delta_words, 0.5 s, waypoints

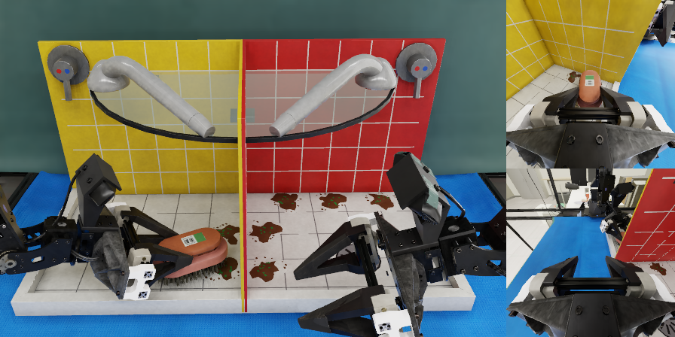R 55 377 362, -95 31 0, 0 -1 100, 61. L -103 440 509, 85 33 41, 43 0 -90, 44. Camera 508, 0 52 85, 100 0 0

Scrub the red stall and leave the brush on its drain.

R open 1 L right 9 down 7 near 7 tipleft 1 close 44
